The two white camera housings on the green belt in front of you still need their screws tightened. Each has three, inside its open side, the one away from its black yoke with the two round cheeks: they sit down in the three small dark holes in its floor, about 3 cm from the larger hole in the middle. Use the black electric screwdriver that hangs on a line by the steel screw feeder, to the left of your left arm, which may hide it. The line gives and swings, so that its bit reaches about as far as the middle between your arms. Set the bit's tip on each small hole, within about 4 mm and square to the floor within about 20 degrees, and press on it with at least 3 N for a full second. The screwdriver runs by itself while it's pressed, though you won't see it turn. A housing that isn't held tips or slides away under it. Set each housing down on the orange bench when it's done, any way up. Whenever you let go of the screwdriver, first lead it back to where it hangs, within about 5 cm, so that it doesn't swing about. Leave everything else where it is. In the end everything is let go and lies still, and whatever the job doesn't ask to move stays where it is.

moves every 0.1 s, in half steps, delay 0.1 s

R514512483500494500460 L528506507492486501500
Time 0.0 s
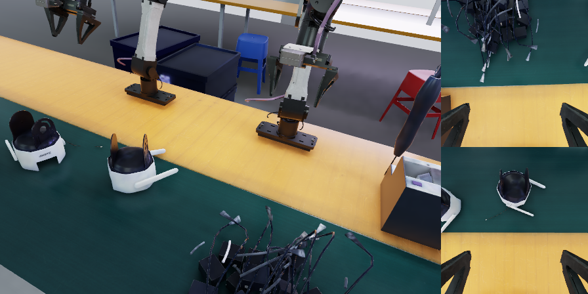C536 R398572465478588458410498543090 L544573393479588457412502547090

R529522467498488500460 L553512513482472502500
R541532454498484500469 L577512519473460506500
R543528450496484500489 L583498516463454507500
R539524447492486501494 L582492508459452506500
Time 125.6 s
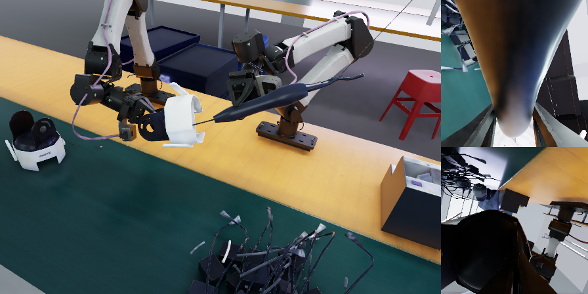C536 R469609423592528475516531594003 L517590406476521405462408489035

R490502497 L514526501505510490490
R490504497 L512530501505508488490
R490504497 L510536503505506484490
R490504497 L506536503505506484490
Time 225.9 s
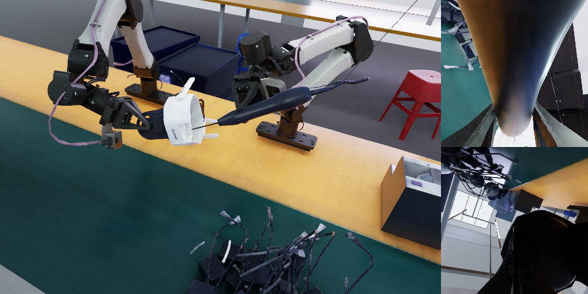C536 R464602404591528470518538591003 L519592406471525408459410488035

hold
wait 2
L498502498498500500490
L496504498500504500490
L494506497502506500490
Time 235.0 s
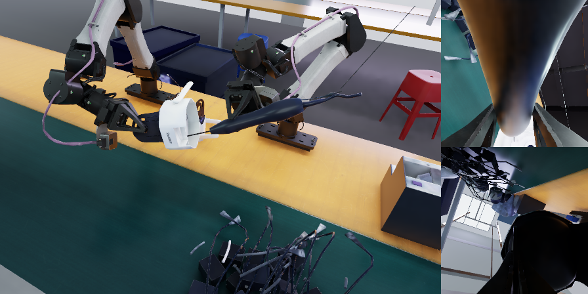C536 R462603402589530467520540590003 L515597402469534411457412481035

R515496513503494494498 L476468504493510507490
R515496513503494494498 L476468504493510507490
R515496513503494494498 L476468504493510507490
R515496513503494494498 L476468504493510509490
R515496513503494494498 L478464502493510509490
R515496513503494494498 L480460502493510509490
R515496513503496494498 L480460502493510509490
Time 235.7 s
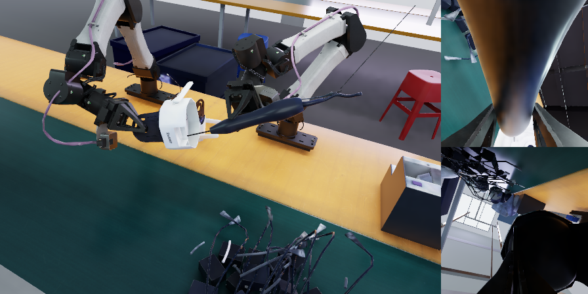C536 R462603402590530467520540590003 L515596402469534411457412481035

R515496513503496494498 L480460502493510509490
R515498513502496496498 L480462502493510509490
R513498513502496496498 L478464502493510509490
R513498513502494496498 L478464502493510509490
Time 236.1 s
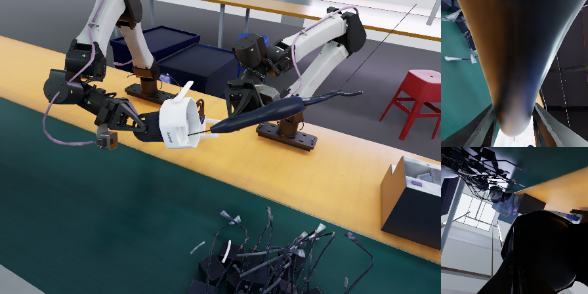C536 R462603402590529467520539590003 L515596402469535412457412481035

R513498513502494496498 L478464502493510509490
R513498513502496496498 L478464502493510509490
R513498513 L478464502491510509490
R513498513500496496498 L478464502491510509490
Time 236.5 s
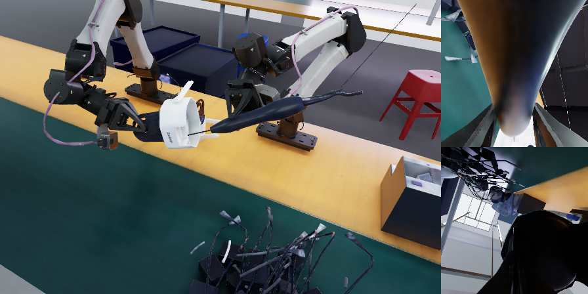C536 R462603402590529467520539590003 L515596402469535412456412480035

R513498513500496496498 L489468509489506509490
R513498513500496496498 L497470516485502509490
R513498513 L504472518485500507490
R511500511 L506478519483496506490
R509502509 L509484515486494505490
R505504507 L511488511488494503490
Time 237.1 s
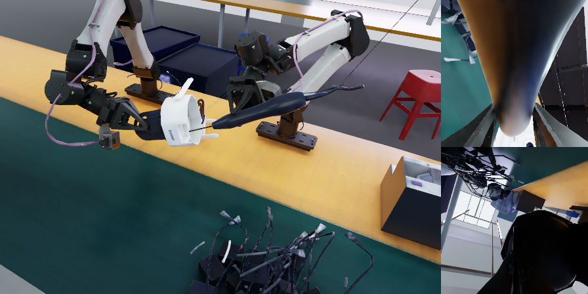C536 R463602403591527469520538591003 L516594405469532410457411484035

R504500504 L513488509488492503490
R502498502 L517490510487492505490
L517490508488490503490
R498496502 L514490503490492503490
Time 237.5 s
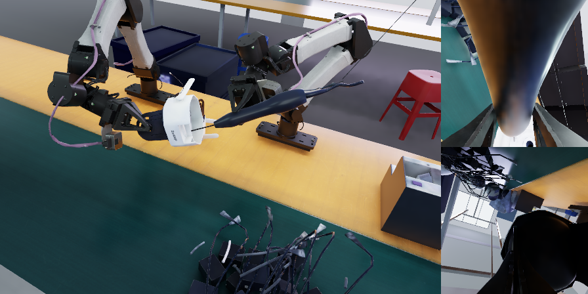C536 R464603404591527470519537591003 L518594407470529409456411486035

R494496499 L510490499492492503490
R494496499 L510490497492492503490
R494496499 L510490497492492503490
R494496499 L510490497492492503490
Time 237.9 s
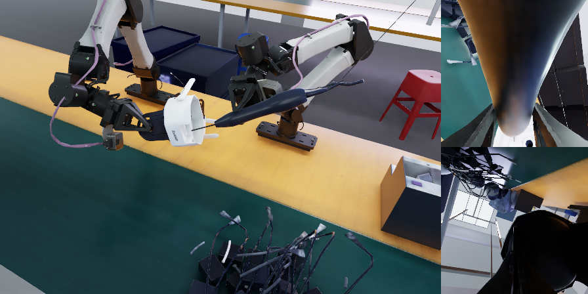C536 R465603404592527470519537591003 L518594407470529409456411486035

R494496499 L510490497492492503490
R494496499 L510490497492492503490
R494496497 L510490497492492503490
R496498498 L510492497492492503490
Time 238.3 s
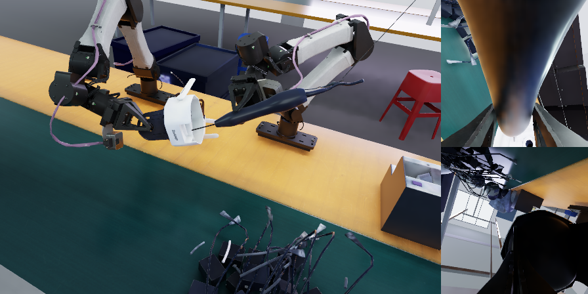C536 R465603404591527470519538591003 L518594407470529409457411486035

R496500498 L508492497492492503490
R496500498 L508492497492492503490
R496500498 L510492497492492503490
R496500498 L510492497492492503490
R496500498 L508492497492492503490
L514490495492492503490
L521488494492492503490
L527488492494492501490
L527488492494492501490
R498502498 L527492490494490499490
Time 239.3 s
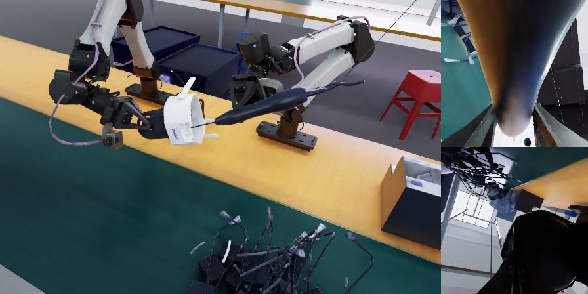C536 R465602404591527470519538591003 L518593408468528410459410487035

R498502498 L525496488492488495490
R498502498 L525498488492488495490
R498502498 L525498488492488495490
R498502498 L525498488492488495490
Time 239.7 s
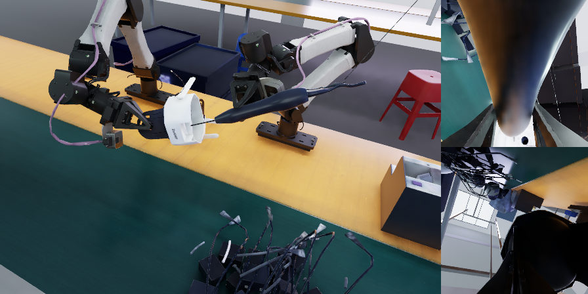C536 R465602404591527470519538591003 L518592408466527410460409487035

R498502498 L523498490492488495490
R498502498 L521496490492488495490
R498502498 L517494492494488495490
R498502498 L517494492494490497490
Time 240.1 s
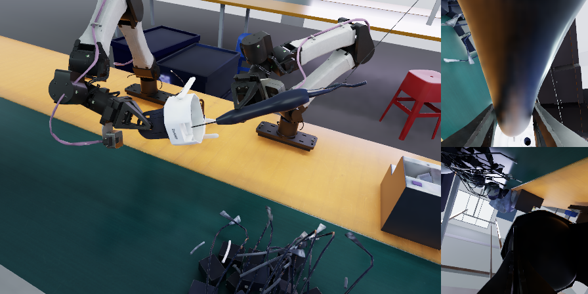C536 R465602404591527470519538591003 L519593408467527410459410488035

R498504498 L513492493496490500490
R498504498 L511494495496494500490
R498504498 L506496497
hold
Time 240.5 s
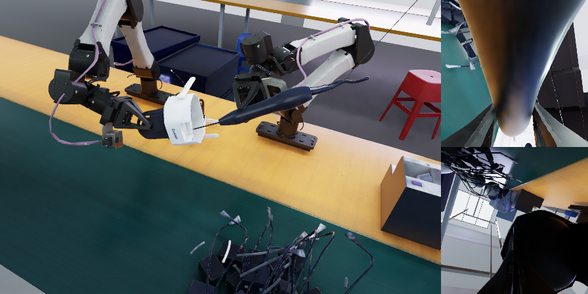C536 R465602404591527469519538591003 L520592407471525408458410489035

R498504500
R498504500
R498504500
R498504500 L494504501
R498504500 L488504501
R498504500 L484506500
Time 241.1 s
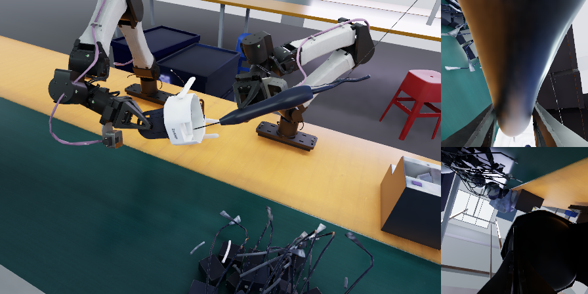C536 R464602404591527469519538590003 L521592407471524407458410489035

L480504500
L482506502
L482502504
L486500505504504504490
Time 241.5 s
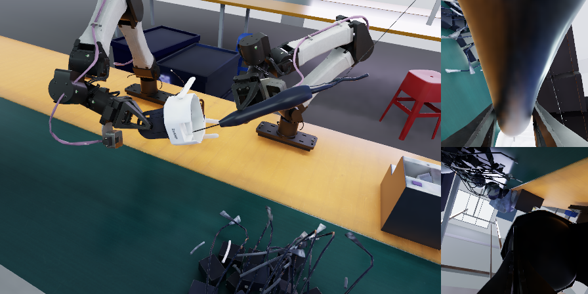C536 R464602404591527469519538590003 L520592406474524406457410489035

L485502507504506504490
L485500507504506504490
L485500507504506504490
L486500505504506504490
L487500505504504504490
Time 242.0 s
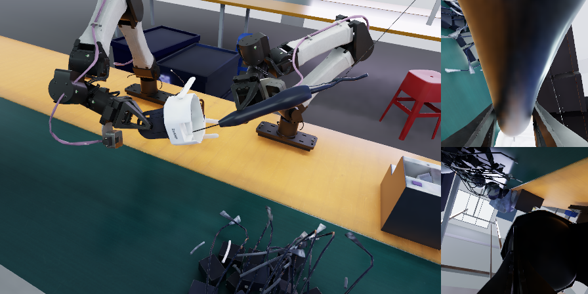C536 R464602404591527469519538590003 L520593406474524406458410489035

L489498505502504504490
L490496503502504504490
L494494501
L494494501
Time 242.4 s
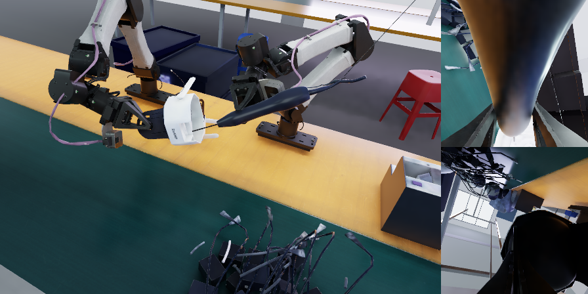C536 R464602404591527469519538590003 L519593406473524407458410488035

L496496502
hold
hold
hold
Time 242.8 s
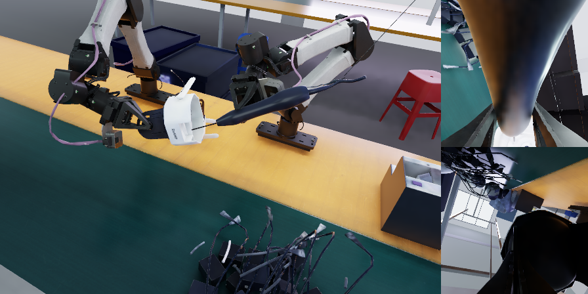C536 R464602404591527469519538590003 L519592406473524407459410488035

L492502501
L488504503
L484504504
L488502503
L494500501
L496496502
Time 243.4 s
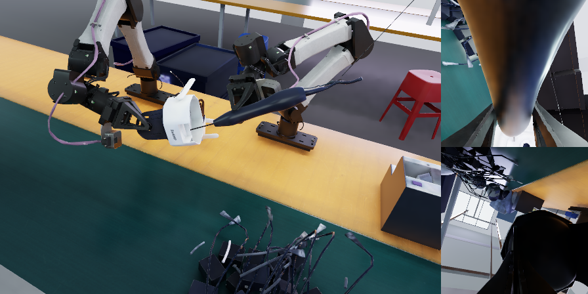C536 R464602404591528469519538590003 L517593407472525407459410488035

L496496502
L496496502
L496496502
L498496502
L498496502
L498496502
L496498502
L496498502
L496496502
L498496502
L494498503
L490498503
L486500503
L484500504
R504496502 L482502504
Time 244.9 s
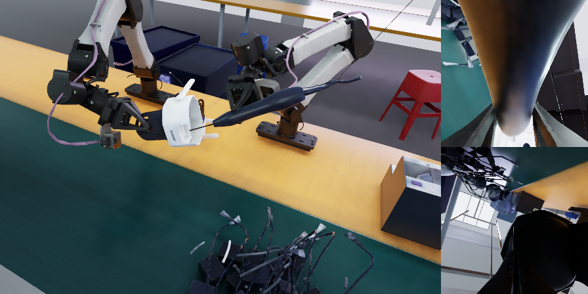C536 R463603404591528468520538590003 L516593407473525407458410488035

R506496503 L479502506
R508496503 L482502504
R508494503 L484500504500506504490
R510494505 L486498505500506504490
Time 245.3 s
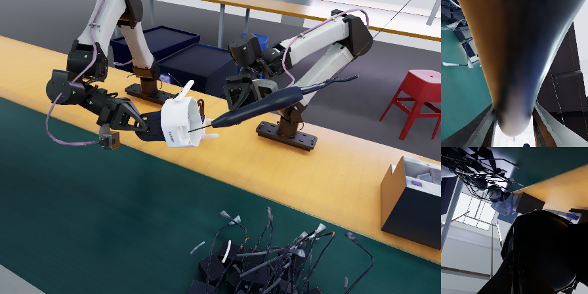C536 R463603404590529468520539590003 L516594407475525406458410488035

R510494505 L485498507500506504490
R510494505 L485500507500506504490
R508494505 L485498507500506504490
R508494505 L485500507500506504490
R508494505 L485500507500506504490
R508494505 L485498507500506504490
R508494505 L485498507500506504490
R508494505 L486498505500506504490
R508494505 L486498505500506504490
R508494505 L485500507500506504490
R508494505 L485500507500506504490
R508494505 L485498507500506504490
R508494505 L485498507500508504490
R508494505 L486498505500506504490
R508494505 L486500505500506504490
R508494505 L484500504502508502490
R508494505 L485498507500508504490
R508496505 L485498507500508504490
R508494505 L506494505500508504490
R508494505 L528490503502506502490
R506494505 L546486500502508502490
L558488497502506500490
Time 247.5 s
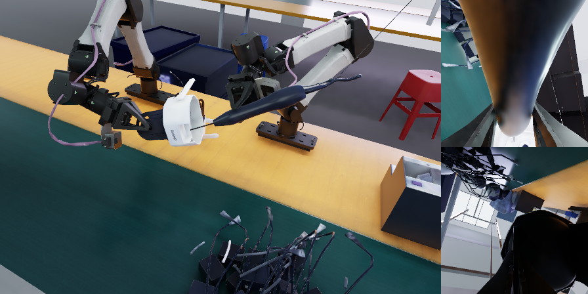C536 R465602404592527470519538591003 L518592407474524407460409488035

R484504495502504504498 L541496510501504494490
R473510489501508508498 L524508522501500486490
R473510487501510510498 L513508531501498484490
R475508486497508510498 L513502531501494484490
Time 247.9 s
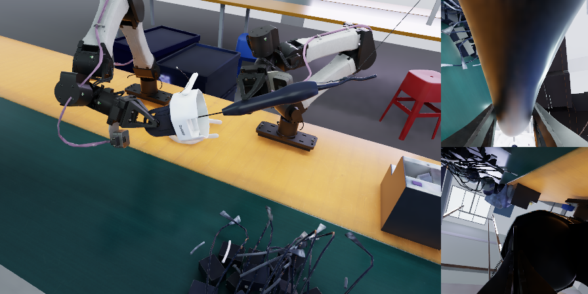C536 R468601406593524474516536592003 L522587409467522408465407490035

R477508484495508510498 L519494528499490486490
R485506487497506508498 L526490525497486488490
R493506491497504506498 L525496512495484486490
R498506496 L526504498495482486490
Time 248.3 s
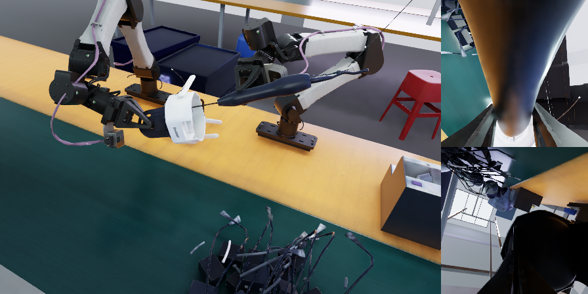C536 R465602405592527471518537591003 L519585416463524410465407490035

R500504498 L525512490494482483490
L521510488493482485490
L515506489493484489490
L513504489493486491490
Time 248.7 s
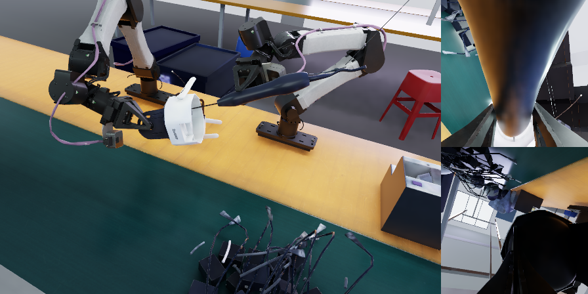C536 R465602404591528470518538591003 L519586417466526410462408488035

L511502491493488493490
L509498493492490495490
R502502502 L507498493492490495490
R502502502 L505498492492490495490
